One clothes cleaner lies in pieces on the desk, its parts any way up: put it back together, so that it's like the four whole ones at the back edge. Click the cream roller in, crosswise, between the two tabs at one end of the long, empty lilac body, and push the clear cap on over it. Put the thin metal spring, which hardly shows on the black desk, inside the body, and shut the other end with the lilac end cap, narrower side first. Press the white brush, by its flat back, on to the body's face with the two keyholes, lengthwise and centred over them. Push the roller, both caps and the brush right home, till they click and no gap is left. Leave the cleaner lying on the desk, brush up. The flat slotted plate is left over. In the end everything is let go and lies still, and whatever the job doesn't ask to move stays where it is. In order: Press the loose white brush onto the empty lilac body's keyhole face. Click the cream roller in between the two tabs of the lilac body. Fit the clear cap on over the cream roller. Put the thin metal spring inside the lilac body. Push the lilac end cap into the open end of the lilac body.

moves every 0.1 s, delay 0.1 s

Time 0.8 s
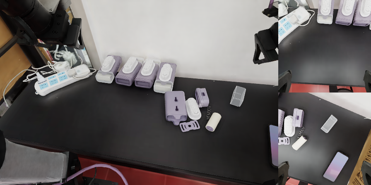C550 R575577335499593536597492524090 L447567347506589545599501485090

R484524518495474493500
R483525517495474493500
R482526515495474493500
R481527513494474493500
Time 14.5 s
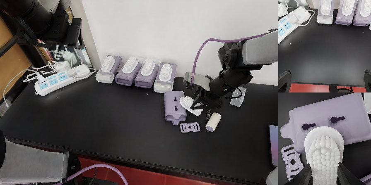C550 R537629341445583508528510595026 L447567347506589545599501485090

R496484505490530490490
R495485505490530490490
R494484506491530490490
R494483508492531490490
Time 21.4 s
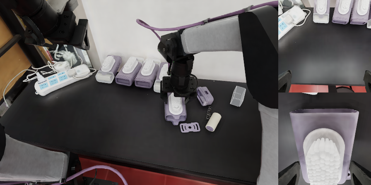C550 R522629344496600500600504494061 L452570349508591540598499482090

R512470497502494505528 L528514514492498499500
R512472496502494505514 L524511512494497499500
R516478494503490507500 L526514512494497500500
R516487489503486509500 L527516511494496501500
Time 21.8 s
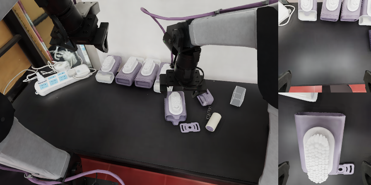C550 R526622345494600504600506498088 L461576353511594531598496479090

R513492488502486509500 L524514511495497502500
R512493492505485510500 L527516512496497502500
R509493495508483511500 L527517511496496503500
R507493495507484511500 L523514510498496503500
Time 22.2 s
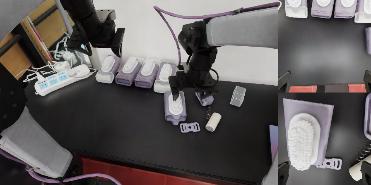C550 R532622341488599502599511510088 L470582355509597524598496479090

R507493495509483511500 L527516510498496503500
R507495496510482511500 L527518510498496503500
R505496494509484510500 L523516509498496503500
R506497495510484510500 L527519508498496503500
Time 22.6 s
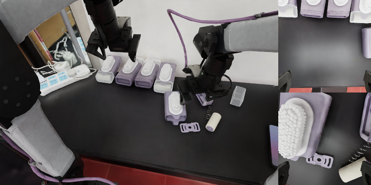C550 R538622338481598505595517525088 L480589356506598519598498479090

R506498495512482511500 L528519507499495504500
R504498495511485510500 L525516506500496504500
R505498495513484510500 L527518505499496503500
R505498495515483510500 L528520504500495503500
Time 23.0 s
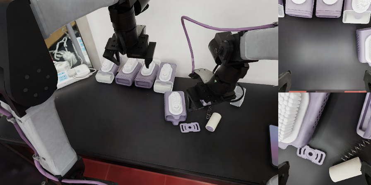C550 R542624335474596508590521539088 L489595357503599516598500480090

R504498496513485509500 L524517505500495503500
R505497496514484509500 L527520502500495503500
R505498497516483510500 L529521502500494503500
R505498495515486509500 L524517503500494503500
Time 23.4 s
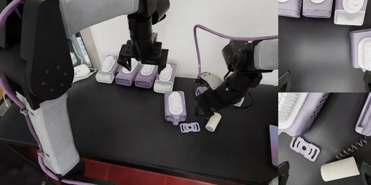C550 R547627332467594513582522553088 L498602356500599514598502481090

R506497495516486509500 L527520501500494502500
R505496497519485509500 L528521500500494502500
R504496498517487508500 L524518499500494502500
R504495497518487507500 L527520498499494501500
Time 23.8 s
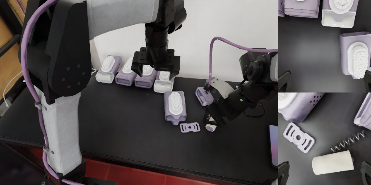C550 R552629328461590519575519564088 L507609355499599513599503484090

R503494499519487507500 L525519498499494501500
R504494498518488507500 L524518498499494501500
R500493500515491506500 L517513498499495501500
R498492501514492505500 L514511498499495500500
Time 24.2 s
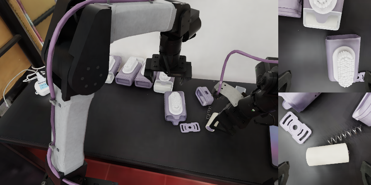C550 R556631326456586526568513572088 L516615354498599512599503487090

R497491501513493505500 L512509498499495500500
R499491500512494505500 L513510498499495500500
R498492500510495505500 L513511497498496500500
R497492500509495505500 L511510496498497500500
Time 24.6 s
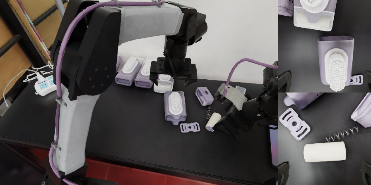C550 R557631326454583531564507577088 L519617354499599512600502490090

R496492500508496505500 L509509497498497500500
R496492500508496505500 L509508497498497500500
R496493499508497505500 L510508497497497500500
R497493499508497505500 L510508496497498500500
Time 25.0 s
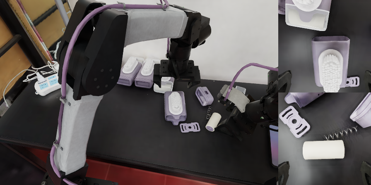C550 R558631325452581534561503579088 L522619353499599511600502492090

R496492500506498504500 L506507496497498500500
R495492501505498504500 L503505496
R493492502504498505500 L502504497
R493492501504499505500 L501504497
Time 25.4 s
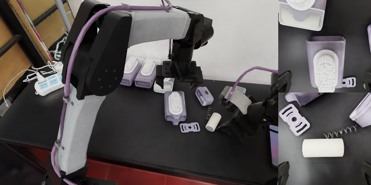C550 R559631325452580535560501580088 L524620353500599510600501493090

R494492501503499505500 L501504497
R494493501503499505500 L501504498
R495494501502500504500 L501504498
R496496500502500503500 L500503497
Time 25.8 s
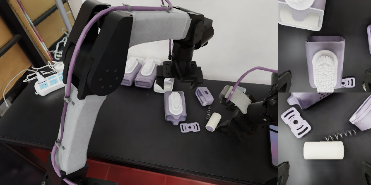C550 R558630325450578536559500581088 L524620353500600510600501494090

R498498500 L498501497
L498500498
L498500499
hold
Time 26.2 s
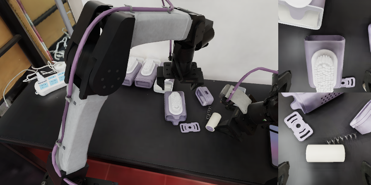C550 R557629325448577538559500581088 L524621353499600509600501494090

hold
hold
R497509502 L498515501
R494515504 L496527502500499500500
R492517504498500500500 L495532502
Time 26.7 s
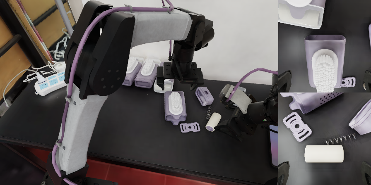C550 R557629326448576539559499581088 L524622352499600508600501494090

R492518505 L497533502
R495516506 L500528505
R496516506 L501524506502499498500
R497514505 L500522506502499498500
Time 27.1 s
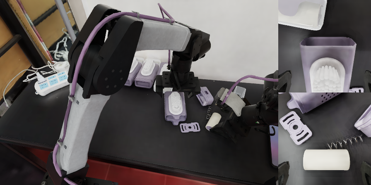C550 R555634326447576538559501581088 L523631352498600507600503494090

R498512505 L499519505
R498511504 L499517504
R498511502 L498515504
R498511501 L497515504
